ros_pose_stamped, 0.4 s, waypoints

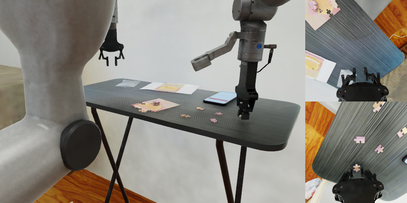R 352 -284 27, 0 0 -100, 80 61 0, 18. L 380 211 120, 0 0 -100, -71 71 0, 23. Camera -292 -451 238, 78 56 -28, 58 -82 0
right_pose: {position: {x: 0.3523, y: -0.2838, z: 0.0268}, orientation: {x: -0.444, y: -0.896, z: -0.001, w: 0.000}}
right_gripper: {position: 0.0184}
left_pose: {position: {x: 0.3795, y: 0.2105, z: 0.1199}, orientation: {x: 0.383, y: -0.924, z: 0.000, w: 0.000}}
left_gripper: {position: 0.0229}

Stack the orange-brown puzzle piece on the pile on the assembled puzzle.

right_pose: {position: {x: 0.3467, y: -0.1331, z: 0.0468}, orientation: {x: -0.411, y: -0.912, z: 0.000, w: 0.000}}
right_gripper: {position: 0.0119}
left_pose: {position: {x: 0.3795, y: 0.2106, z: 0.1199}, orientation: {x: 0.383, y: -0.924, z: 0.000, w: 0.000}}
left_gripper: {position: 0.0224}
